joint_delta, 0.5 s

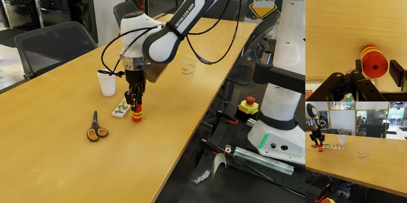R joints 0 8 24 -133 -6 141 17, 478 205 72, 0 0 -100, -17 99 0, 46. Camera 29 830 587, 43 -72 -54, -86 -52 0

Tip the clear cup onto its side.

R485466496507529449445508
